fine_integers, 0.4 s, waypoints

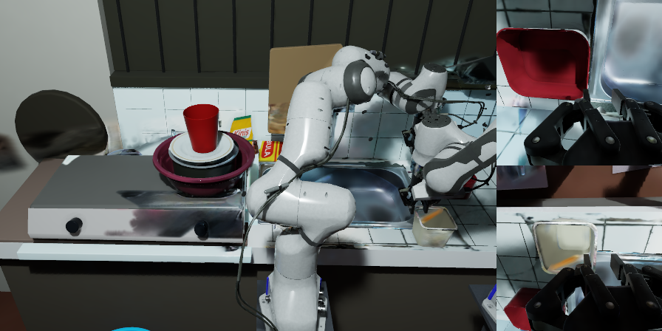R 263 -92 229, 19 -12 -98, 1 99 -12, 38. L 575 -177 263, 19 -10 -98, -2 99 -10, 40. Camera -837 401 1057, 85 3 -53, 3 -100 0
26283,-9234,22941,-1,29469,-1745,3782,57546,-17702,26261,-512,29482,-1493,4034

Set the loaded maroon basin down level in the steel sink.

26927,-2698,28551,-581,29585,-159,3766,54035,-3191,37360,-1019,29598,-3951,4013
